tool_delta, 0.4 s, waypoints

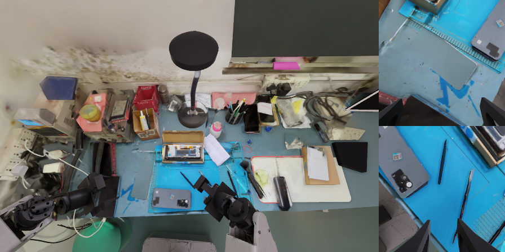R 70 618 9, -33 91 25, 62 0 79, 29. L -301 618 29, 49 82 31, 52 1 -85, 84. Base. Head 0 63. Camera 760, 0 90 43, 100 0 0

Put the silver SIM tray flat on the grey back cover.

R493508494499502502501 L500500500500500500501 B500500500
